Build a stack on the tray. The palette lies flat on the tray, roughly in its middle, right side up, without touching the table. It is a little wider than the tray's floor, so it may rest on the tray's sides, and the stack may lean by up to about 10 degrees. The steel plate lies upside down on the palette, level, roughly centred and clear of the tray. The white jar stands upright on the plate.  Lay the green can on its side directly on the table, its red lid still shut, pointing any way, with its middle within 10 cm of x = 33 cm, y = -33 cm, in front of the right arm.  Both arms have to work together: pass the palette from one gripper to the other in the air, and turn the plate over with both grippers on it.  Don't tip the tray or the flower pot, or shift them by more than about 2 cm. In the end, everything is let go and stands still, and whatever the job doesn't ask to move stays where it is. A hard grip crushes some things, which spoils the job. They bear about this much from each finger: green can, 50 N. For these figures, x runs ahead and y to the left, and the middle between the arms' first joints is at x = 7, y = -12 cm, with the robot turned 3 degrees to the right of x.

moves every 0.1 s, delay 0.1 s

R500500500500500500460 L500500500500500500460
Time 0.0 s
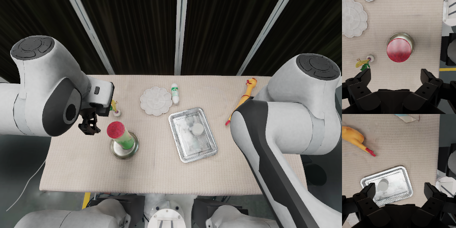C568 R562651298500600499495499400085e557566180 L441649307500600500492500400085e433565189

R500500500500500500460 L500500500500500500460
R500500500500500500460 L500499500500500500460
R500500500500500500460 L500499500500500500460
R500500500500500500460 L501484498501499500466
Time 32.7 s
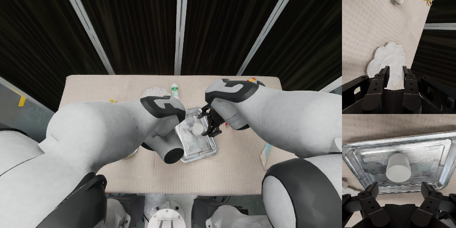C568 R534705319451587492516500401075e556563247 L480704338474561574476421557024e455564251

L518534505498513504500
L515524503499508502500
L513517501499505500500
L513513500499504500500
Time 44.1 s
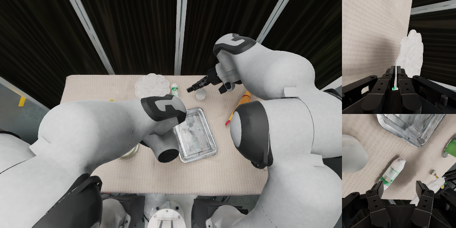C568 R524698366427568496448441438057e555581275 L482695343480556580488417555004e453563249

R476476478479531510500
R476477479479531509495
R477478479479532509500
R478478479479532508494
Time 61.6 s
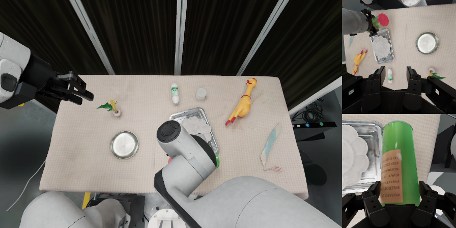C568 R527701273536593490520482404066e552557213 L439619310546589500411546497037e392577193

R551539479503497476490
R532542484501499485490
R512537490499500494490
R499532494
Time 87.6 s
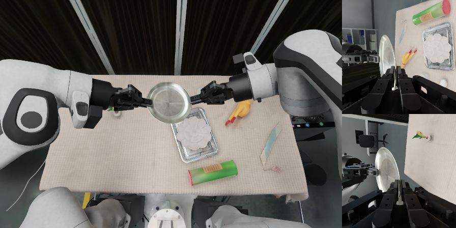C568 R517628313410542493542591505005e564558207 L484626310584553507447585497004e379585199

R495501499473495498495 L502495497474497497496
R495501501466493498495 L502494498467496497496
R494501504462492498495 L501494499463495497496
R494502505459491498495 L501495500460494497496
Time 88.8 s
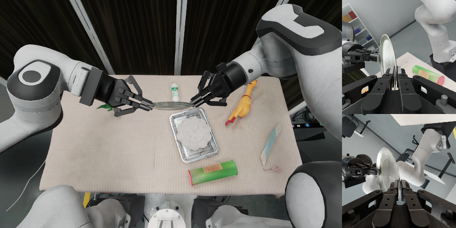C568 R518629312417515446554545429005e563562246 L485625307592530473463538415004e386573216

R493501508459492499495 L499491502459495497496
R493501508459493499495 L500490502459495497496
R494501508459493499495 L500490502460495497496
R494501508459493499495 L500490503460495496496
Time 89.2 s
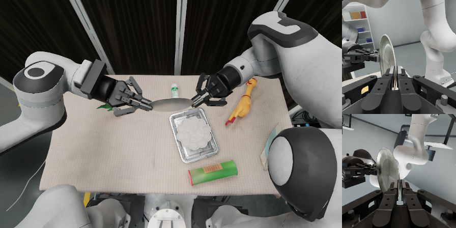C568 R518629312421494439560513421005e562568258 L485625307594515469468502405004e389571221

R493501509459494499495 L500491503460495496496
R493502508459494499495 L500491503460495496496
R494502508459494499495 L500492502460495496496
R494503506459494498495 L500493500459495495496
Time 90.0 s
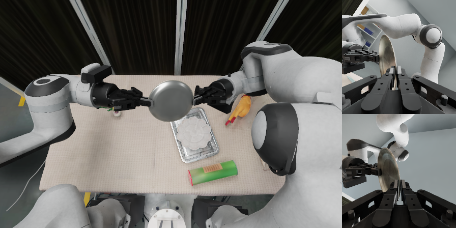C568 R518629314425456451566454441005e563576270 L486622309597489479477437426004e392569225

R492502500459495498495 L497494496460495495496
R492502500459496498495 L498494496460495495496
R493502500459496498495 L499494496460494495496
R494502499462496497495 L500495495463495495496
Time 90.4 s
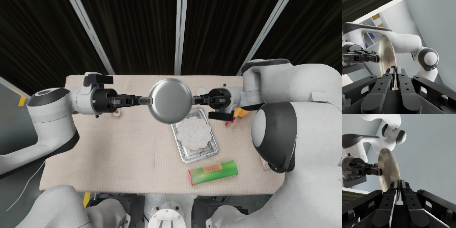C568 R517630314426441467567433468005e563577271 L485622310597479492478414455004e393569222

R495500498464496497495 L500494494465495495496e502502467
R494498497470497497496 L499493492471496495496
R494497497475498497496 L498493492476497496496
R493497498484500498536 L498492491485498496496
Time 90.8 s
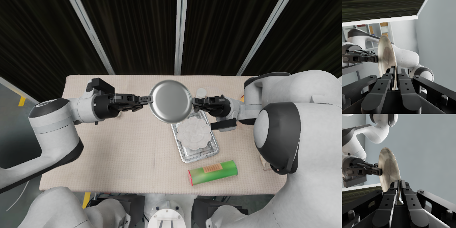C568 R518631314426434487567425498005e564576269 L485623312597476506477404488004e394568216

R494497499491501498536 L498492491492499497496
R494497500495502499533 L499492492496500497496
R496497503498503499525 L496494493497500498496
R515497506499503500516 L495495493497500498496
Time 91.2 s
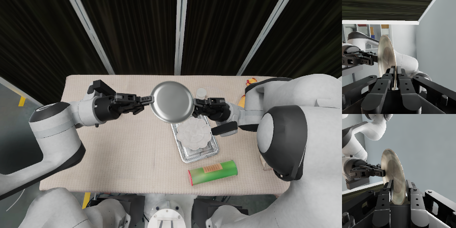C568 R516632313425435490565424506028e564574267 L486622311597475508476403492004e394569214

R534497509500503501508 L494496494497500498496
R552495513502503499500 L494496494
R565493515506501497500 L494497495
R554510523517497488505 L496498496
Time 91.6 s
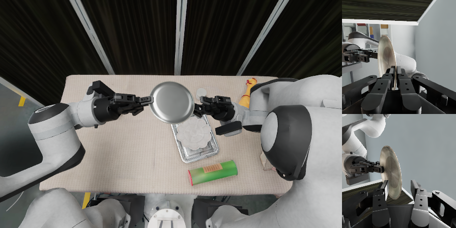C568 R522631314424436492564423504040e566574267 L486621310596474509475403495004e394569212

R538529530526493481505 L498499497
R522547537534489475508 L510522500500500504496
R511560542538487472500 L522544502500501507496
R508567544539486471507e500534536 L531563504500501510496
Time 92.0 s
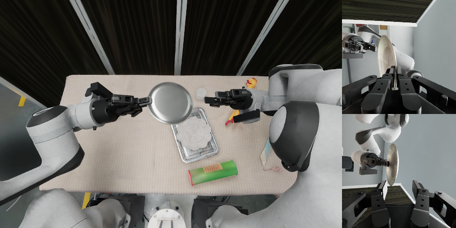C568 R533636321413456478547412489047e570576268 L485622309596474510474403496004e394569212

R509569544540486471500e497531532 L538575508500501512496
R511568543540485472506 L540581512500500514496e578468586
R513566543539485472500 L540584514500500515496e607470588
R513565544539485471506 L538583515501501515496
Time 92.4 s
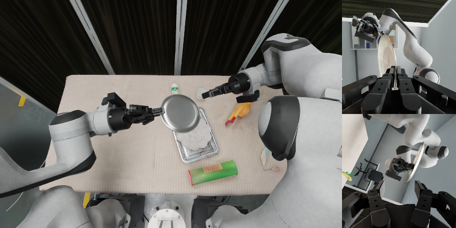C568 R534656334409504458517413455056e567581274 L496642309598483511482402500004e407564229

R513564544538485471500 L537584516503502516496
R514563543538485471508 L537586516505503518496
R515563542538485471500 L537593515505503520496
R515562541537486470506 L536602512503504522496
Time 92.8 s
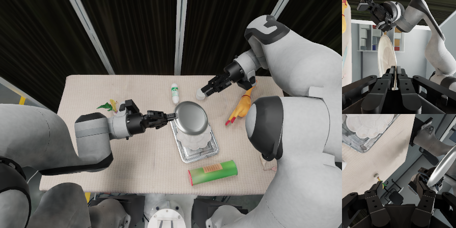C568 R535672346420543457500430429063e562582276 L506656311598487514487401502004e435560245

R515559539537486470500 L535602510503505521496e627555542
R515556537537486470506 L531588509503505517496e597554534
R515554533536486470500 L527573511503504512496
R516554530536486470507 L520553512504503508496
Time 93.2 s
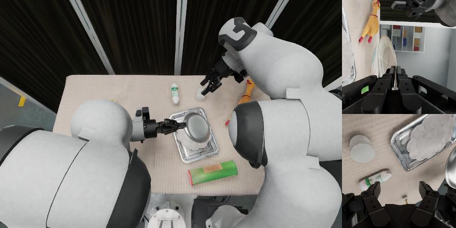C568 R537693362449583477491468406071e552581274 L517685312599509512508400504004e469571255

R516554529535486470500 L515539512504503505496
R515538515524489478500 L510524510504503503496
R513522503513492487500e494498496 L506514509504503501496
R514509498505495494500e502498498 L504507508504502500496
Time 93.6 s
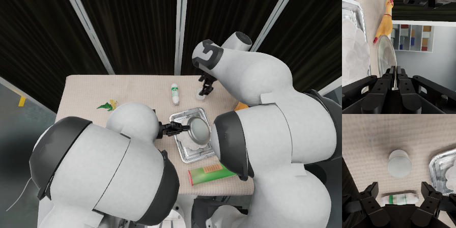C568 R537705370470596499495497400075e545580272 L520693313598513511513401504004e477577257

R516502498502496497500 L503504507504502499496
R514499498501497499500 L503504506504502499496
R511499497500496499500 L504504506504502499496
R507500497 L503505505504502500496
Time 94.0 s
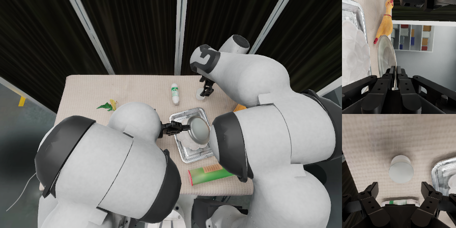C568 R540706370474597501497501400075e545580272 L520693314599513511512401503004e479579258

R503501497 L502505503503502501496
R499502497 L501504501
R498501498
R498501499
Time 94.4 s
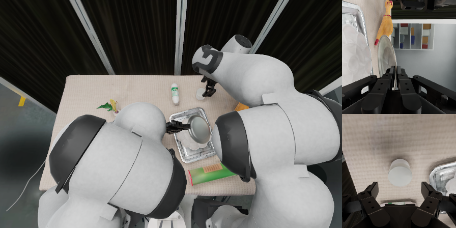C568 R541706369474597501499500400075e546579272 L521695315599513509513401500004e481581259

L501498499
L501497499
L501497499
L501498499
L501498499
L501498499
L500498499
L500498500
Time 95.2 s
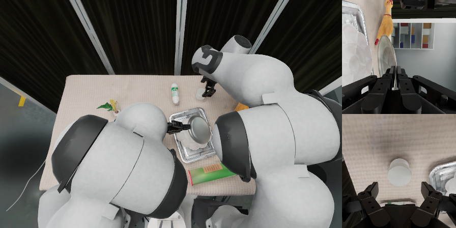C568 R541706369474597501499500400075e546579272 L521695315599513509513401500004e481581259

L499498500
L499498500
L499498500
hold
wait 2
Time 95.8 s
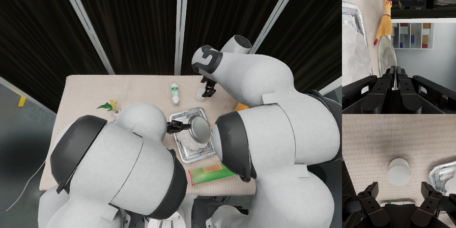C568 R541706369474597500499500400075e546579272 L521694315599513509513401500004e481581259

hold
hold
hold
hold
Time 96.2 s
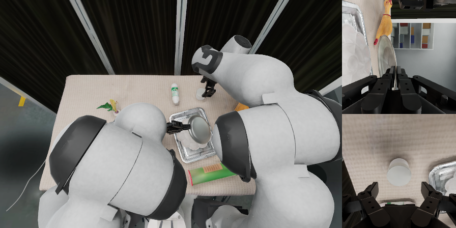C568 R541706369474597500499500400075e546579272 L521694314599513509513401500004e481580259

hold
hold
R500512501 L496507501
R501525501 L493514502
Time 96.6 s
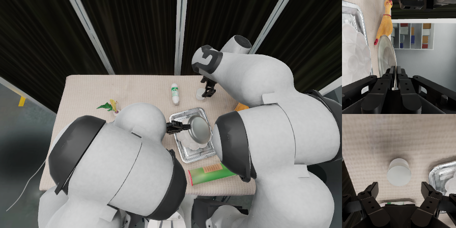C568 R541706369474597500499500400075e546580272 L521694314599513509513401500004e481581259

R501535501 L493517502
R501541503 L493520503
R500538506 L494519503500500503514
R500532508 L496518503500500505505
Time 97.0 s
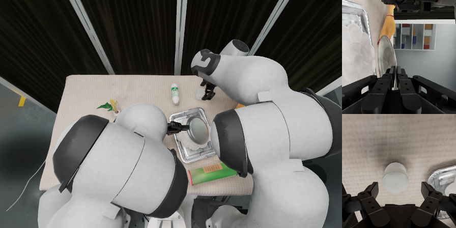C568 R541713367475597498499498400075e546582274 L520697314598515510515401501005e482581259

R499524510503501501500 L497516503500501509518
R499518511504501501500 L497516503500501513509
R498513511504501501460 L499514502499501515522
R498510510503501501460 L500511501498502516513
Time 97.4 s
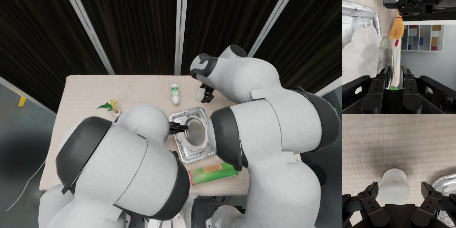C568 R541718367475597498499497400073e545585277 L518702315596524511524403502022e482581258

R498509509503501501460 L500512499498502516517e492485483
R499509508503501501460 L498515498497502517510e492486485
R499509508503501501460 L497519498497502519506
R499510507503501501460 L496521500497502520500
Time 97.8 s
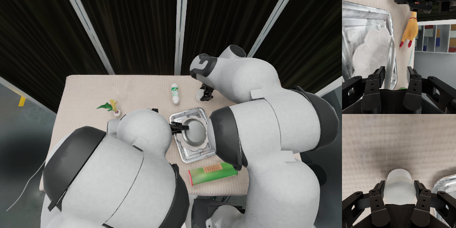C568 R541719368475597498499498400050e545585277 L517706315591541511541409503039e481577252

R499496506502500501460 L494519500497503518500
R500482504502500500460 L492517500497503516500
R500473503 L485510500498503511500
R500464501 L479504500499502506500
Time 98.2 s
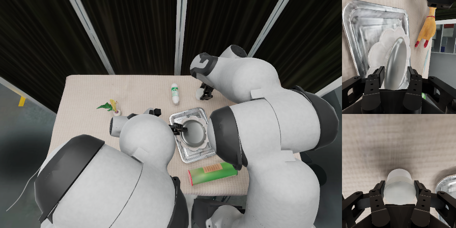C568 R541718369474597500498500400050e545585277 L515711314582556510556417505040e481575248

R501464498 L476493500499502503500
R501466494 L473484498
R502475491497500499490 L477471496e452470496
R502483488497500498490 L482461495e433462491
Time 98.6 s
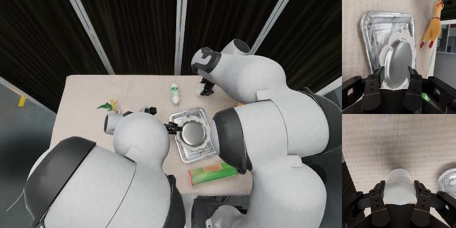C568 R541711372472596503498503400050e546583275 L508710315580560510559420505040e477573248

R502489488497500498490 L489461494
R502491488497500497490 L494463493
R502491487497500498490 L498475493
R502491488497500498490 L500486493
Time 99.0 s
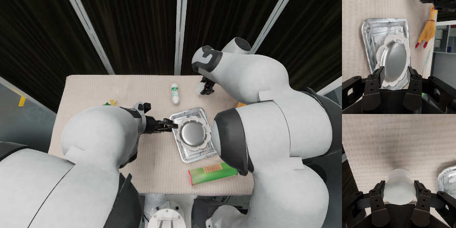C568 R541710372473596503499503400050e546582274 L504700315580560510559420506040e462565245

R501491489497500498490 L501494494
R501492491 L500499496
R501495493 L499501498500503502500
R500498496
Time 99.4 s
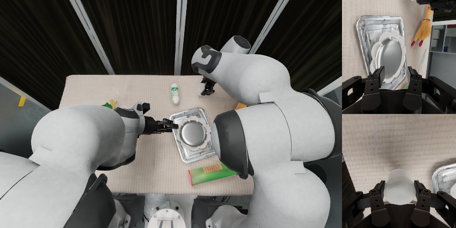C568 R541707370474597501499500400050e546580273 L504698313580559509558419505040e456562245

R501501498
L500499503
R500502501 L501499503
R500501502 L501499503
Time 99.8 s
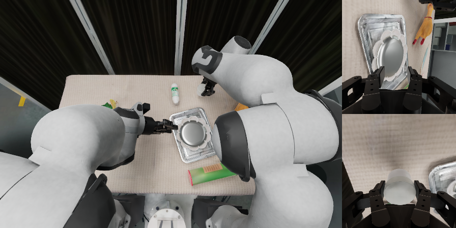C568 R541707369474597500498500400050e546579272 L504698313580559508559420505040e456562245

R500501503 L501499502
R500501503
R500501503
R500501503
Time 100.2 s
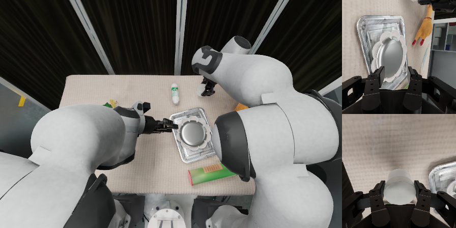C568 R541707369474597500498500400050e546579271 L504698314580560508559420505040e456562245

R500501503
R500501503
R494499477
R488497451
R483495426
R480490410
R479486402
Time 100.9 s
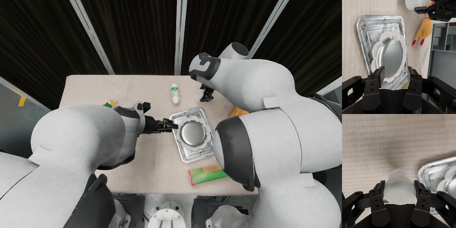C568 R537708356475597499500499400050e546574265 L504698314580560508559420505040e456562245

R480484400
R482484400502502502490
R483485401502502501490
R487496422502501501490
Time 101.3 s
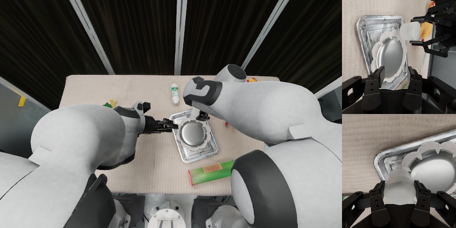C568 R531706330475597498499498400050e549565250 L504698314580560508559420505040e456562245

R491506443503501501490
R496512467503501501490
R500516484502502501490
R501515493
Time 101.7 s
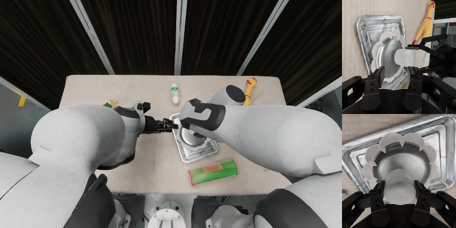C568 R528708316474597499499498400050e551561242 L504698314580560508559420505040e456562245

R502514498
R501512500
R501509500
R500507501502500500525
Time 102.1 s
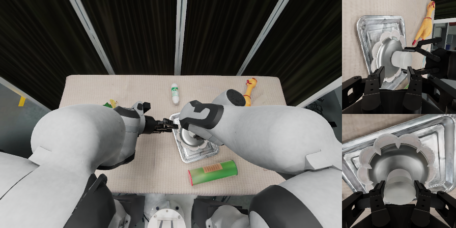C568 R529710315474597499499498400050e550562243 L504698314580560508559420505040e456562245

R500505502502500500525
R500504502502501500525
R500504502502501500518
R501504501501501500510
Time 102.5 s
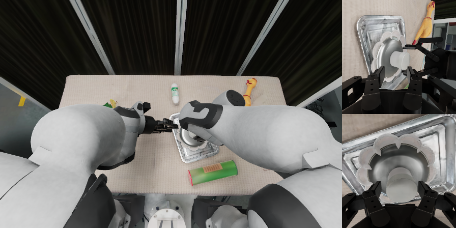C568 R528711315474597500499500400073e550562244 L504698314580560508559420505040e456562245

R501503500
R502485500
R501467500
R501450500
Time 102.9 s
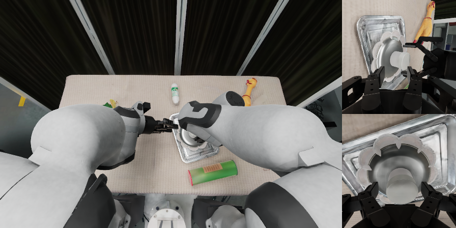C568 R529710316475597500499500400075e551561242 L504698314580560508559420505040e456562245

R500437498
R501436493
R503441489
R505454486
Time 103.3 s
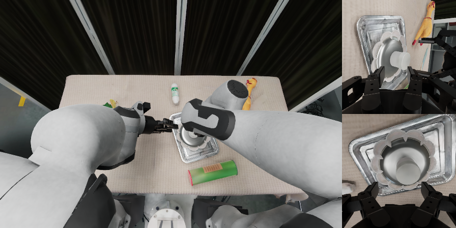C568 R527697319475597502499502400075e556559234 L504698314580560508559420505040e456562245

R506466485
R506479485
R506489486
R506494487
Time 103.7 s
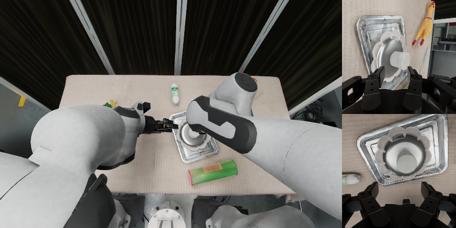C568 R527688318473596502499502400075e562557226 L504698314580560508559420505040e456562245

R506496488
R506496489
R506496489
R505495491
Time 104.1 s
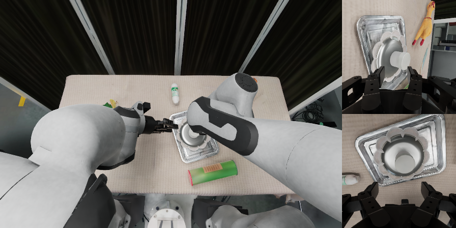C568 R527688317473596501498501400075e562557224 L504698314580560508559420505040e456562245

R504495494
R502497496
R501499499
hold
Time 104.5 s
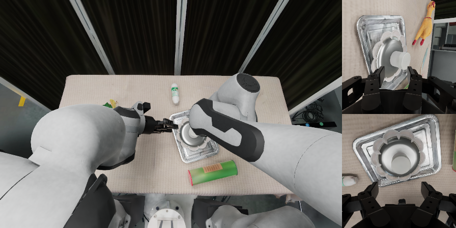C568 R528686315474597501498500400075e564557222 L504698314580560508559420505040e456562245

hold
R500501501
R500501502
R500501502
R500501502
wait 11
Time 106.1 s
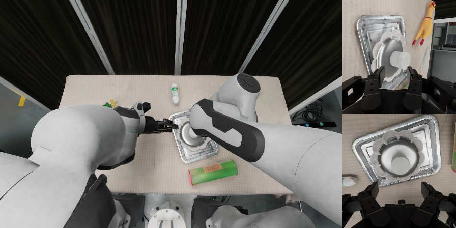C568 R529686315474597500498500400075e564557222 L504698314580560508559420505040e456562245

hold
hold
hold
hold
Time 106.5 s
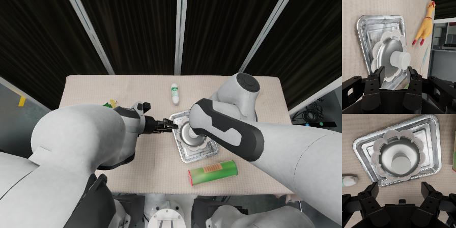C568 R529686315474597500498500400075e564557222 L504698314580560508559420505040e456562245

done
